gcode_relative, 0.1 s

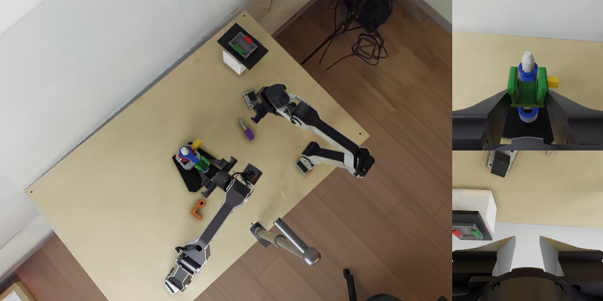R 300 -295 222, 70 11 -71, -15 99 0, 31. L 238 1 207, 85 14 -50, 16 -99 -1, 44. Camera 44 72 1495, 14 -13 -98, -66 -75 0

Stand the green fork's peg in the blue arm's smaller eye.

T1 G91 G1 X0.0 Y0.0 Z0.0 A0.0 B0.0 C0.0 S31.7
T2 G91 G1 X0.0 Y0.3 Z-2.7 A0.0 B0.0 C0.0 S29.7
